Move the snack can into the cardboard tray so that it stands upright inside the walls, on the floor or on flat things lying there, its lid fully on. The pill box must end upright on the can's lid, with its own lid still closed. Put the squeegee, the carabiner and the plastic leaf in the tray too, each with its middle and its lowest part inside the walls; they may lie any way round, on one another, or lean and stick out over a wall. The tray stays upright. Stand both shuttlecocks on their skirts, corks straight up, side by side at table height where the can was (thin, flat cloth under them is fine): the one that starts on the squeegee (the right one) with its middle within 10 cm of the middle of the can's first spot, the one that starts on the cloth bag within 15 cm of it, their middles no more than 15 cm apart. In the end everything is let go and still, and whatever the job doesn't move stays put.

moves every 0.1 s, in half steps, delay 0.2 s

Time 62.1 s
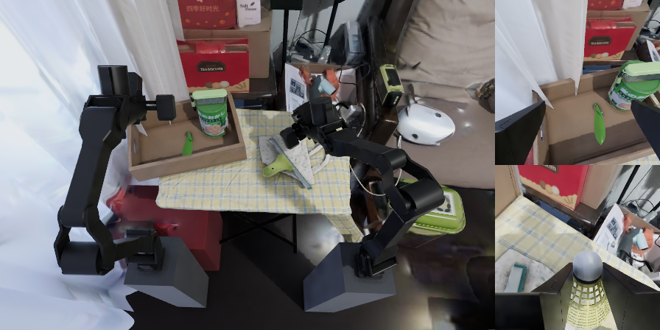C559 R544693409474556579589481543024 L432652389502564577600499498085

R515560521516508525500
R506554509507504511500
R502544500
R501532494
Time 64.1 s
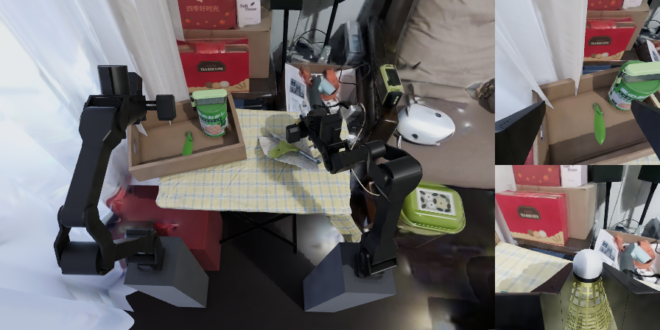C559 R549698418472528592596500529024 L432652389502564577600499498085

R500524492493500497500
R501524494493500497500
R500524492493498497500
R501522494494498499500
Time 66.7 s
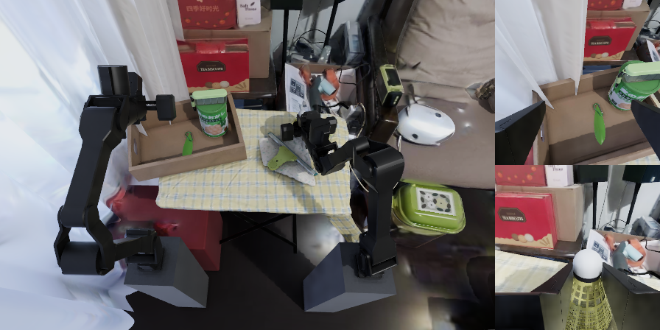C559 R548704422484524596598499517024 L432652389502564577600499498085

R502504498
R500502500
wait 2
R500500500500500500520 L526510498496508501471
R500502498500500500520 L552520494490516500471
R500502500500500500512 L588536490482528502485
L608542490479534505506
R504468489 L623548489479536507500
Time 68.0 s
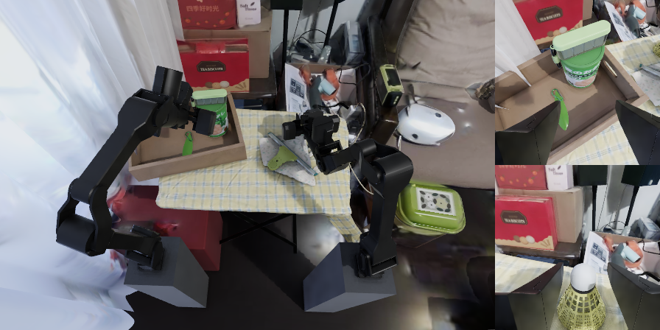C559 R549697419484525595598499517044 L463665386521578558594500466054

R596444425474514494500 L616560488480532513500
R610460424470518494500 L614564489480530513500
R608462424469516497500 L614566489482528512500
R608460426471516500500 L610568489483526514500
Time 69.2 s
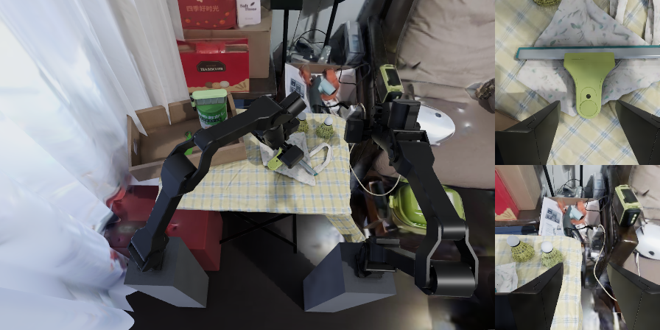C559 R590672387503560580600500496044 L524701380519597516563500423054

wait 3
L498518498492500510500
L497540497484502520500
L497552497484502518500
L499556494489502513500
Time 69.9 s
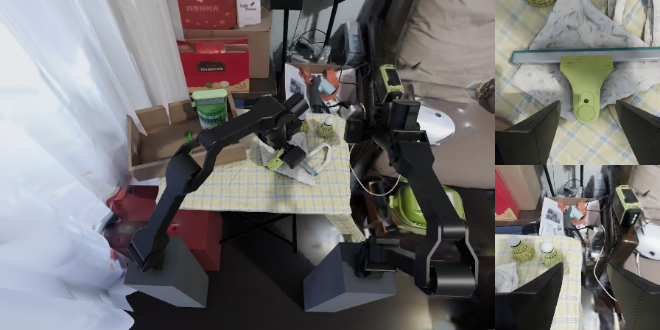C559 R590672387503560580600500496044 L525703380515598512563500422054

L500548500495500505500
L500540500
L502522500
L500508500
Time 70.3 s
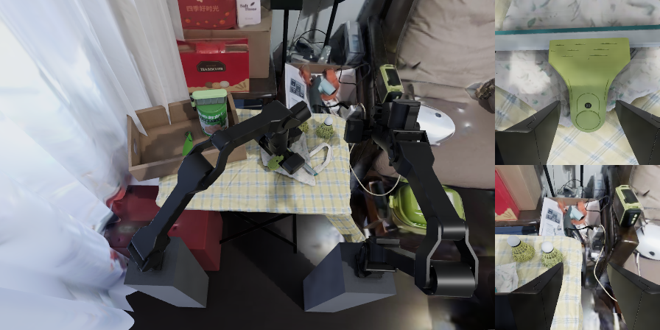C559 R590672387503560580600500496044 L524714379507600505562500422054

hold
hold
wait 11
L500502500500500500469
L500502500500500500469
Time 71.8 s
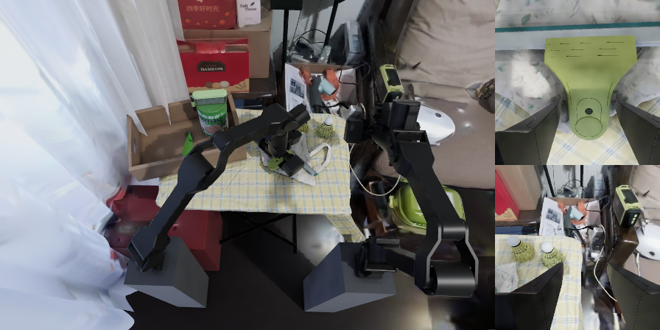C559 R590672387503560580600500496044 L524716379507600505562499422054

L500500500500500500481
L500500500500500500489
L502498502500502500489
L500500500500500500489
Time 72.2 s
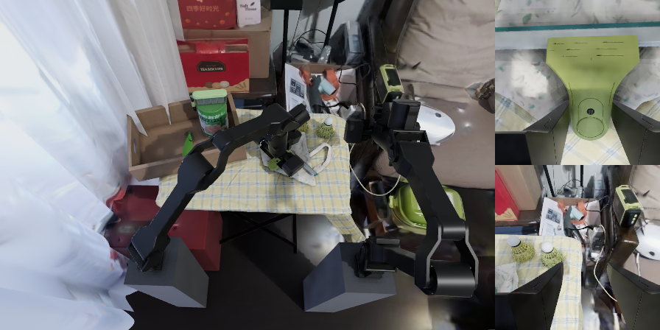C559 R590672387503560580600500496044 L524716379507600505563500422035

hold
hold
L500470500505500495490
L502440502511500487490
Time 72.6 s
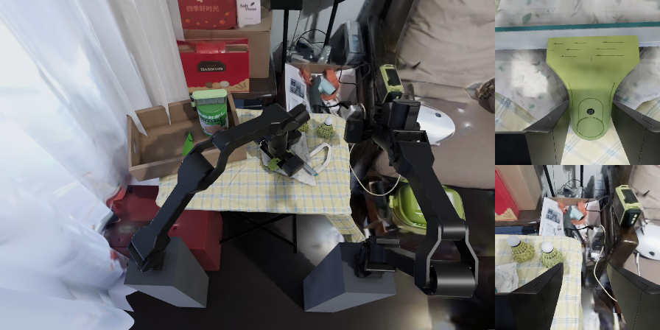C559 R590672387503560580600500496044 L524716379507600505562499422035

L496400501521500477490
L490378500526500470490
L447396491535494463490
L411424485542488460490
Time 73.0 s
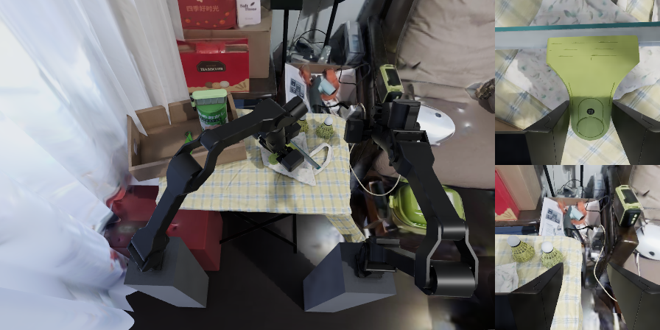C559 R590672387503560580600500496044 L524702379518597514562500422035

L382462484542484466490
L371482484537482473490
L364492488527478484490
L363492492521474491490
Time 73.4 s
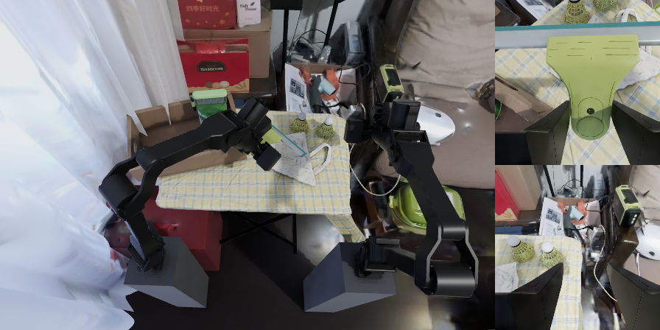C559 R590672387503560580600500496044 L506688376538583541569504428035

L363492500511470502490
L362494505502466510490
L364492516487464517490
L364494523474464522490
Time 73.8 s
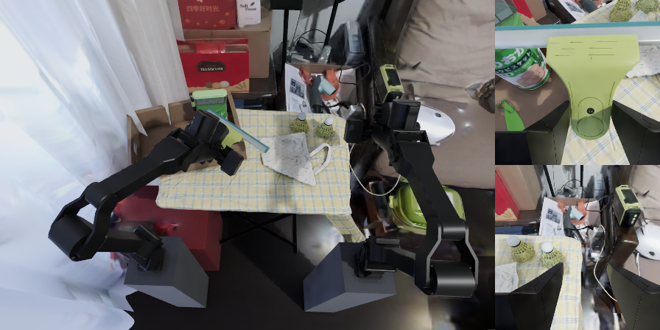C559 R590672387503560580600500496044 L478686375532575558582509443035

L369494536459464526490
L372496543446464524490
L386504550437468520490
L399512552432472515490
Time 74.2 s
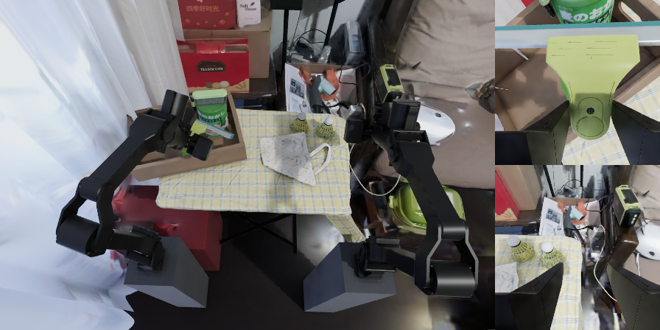C559 R590672387503560580600500496044 L451684381505589544592513463034

L431548538441480511490
L454578523452488507490
L479592509468494503490
L493586504480498501490
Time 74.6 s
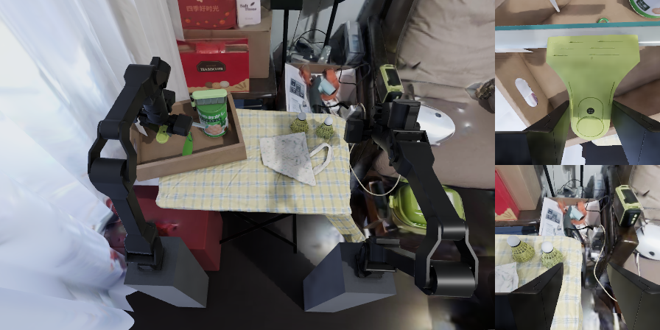C559 R590672387503560580600500496044 L434690390491600503596509475034

L500574500485500499490
L500564500488500501490
L500536500494500499490
L500512500
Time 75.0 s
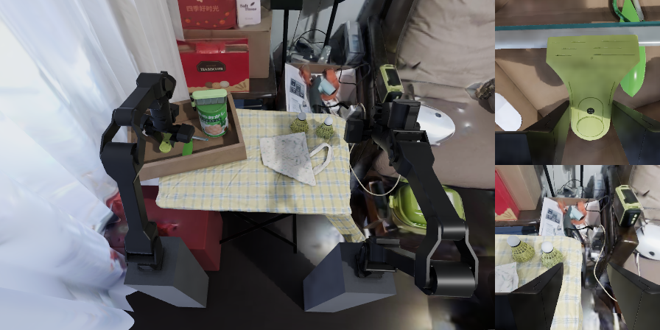C559 R590672387503560580600500496044 L432707390490599487597506475034

hold
hold
hold
hold
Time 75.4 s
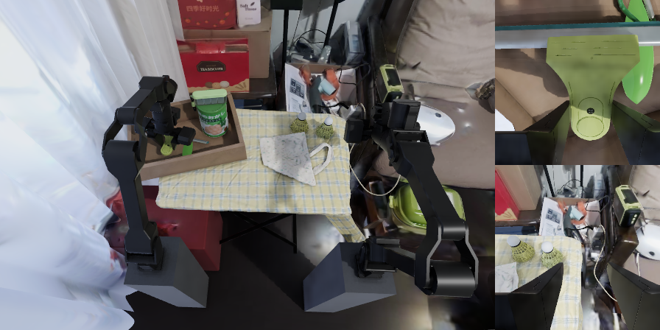C559 R590672387503560580600500496044 L432710391491599486597506475034

R487514497488506511500 L500500498498500500519
R474528494476510522500 L500500500500500500519
R461544490463518535500 L500500502500500502514
R454556488452524540500
R447564483445532539500 L500472500
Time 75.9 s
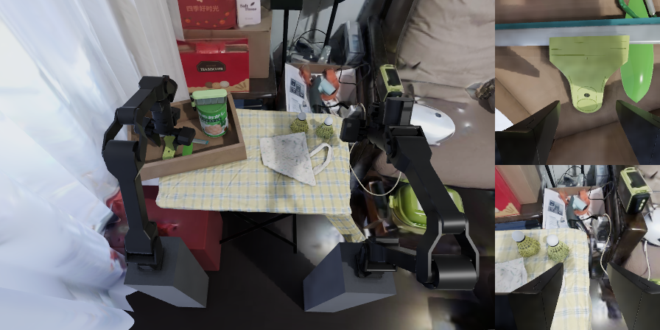C559 R587675386501568573599509491044 L432710390491598485597506475054

R445566482442538536500 L498448498
R445564484442542525500 L494414481508500500500
R445566484441544519500 L493392469518500500500
R447564483443546509500 L489388453529500500500
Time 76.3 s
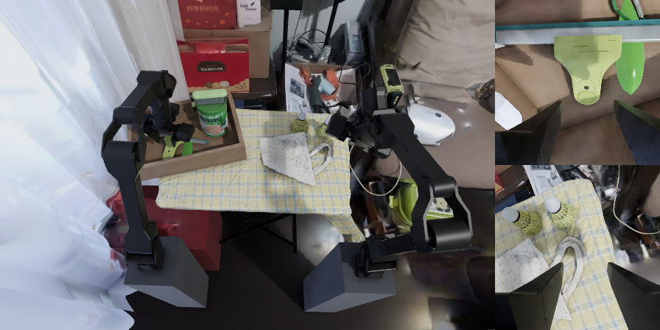C559 R577688383495590543589523461044 L432703390491599486597506475051

R449564483446548504500 L487394443533500501500
R460550486458538497500 L489422449527500502500
R469536491468528495500 L490442465519498502500
R485516497485514497500 L496472484508500500500
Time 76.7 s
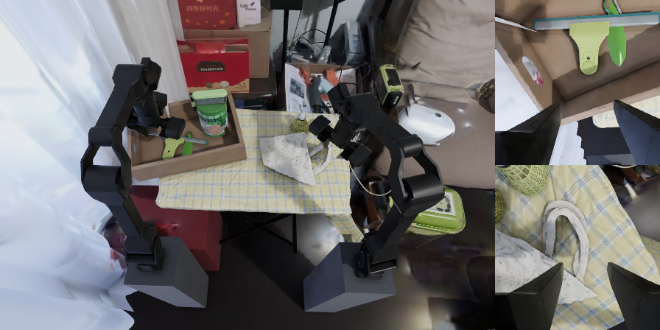C559 R567701379499600507570506429044 L430681381491599505597510476051

R496504499496506499500 L499490496
L500500500
hold
hold
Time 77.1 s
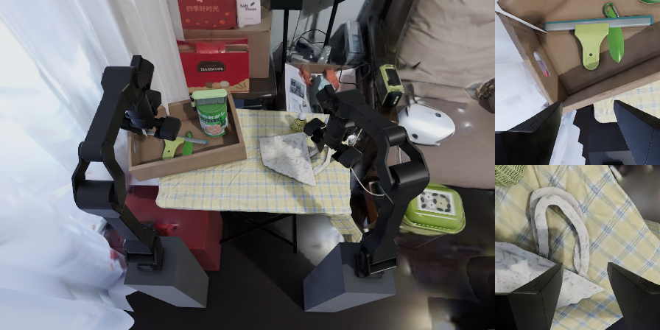C559 R564704379501600497563497422044 L429676377490599512597512477051

hold
R498520500502500502500
R498544502505500503500
R500556500
R500558502503500503500
R500548500
